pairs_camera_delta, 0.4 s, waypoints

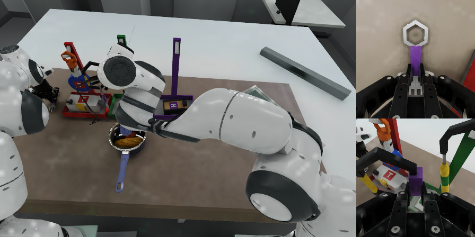R -278 -166 726, -44 -18 88, 85 -40 34, 19. L -699 -103 1038, -7 51 86, 98 -12 15, 18. Camera 851, 5 -57 -82

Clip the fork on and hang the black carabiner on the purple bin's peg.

R: position x=+0 y=+0 z=+0 grip=-19 | L: position x=+22 y=-17 z=-96 rotation rx=-0.5 ry=+4.0 rz=+5.9 grip=-18
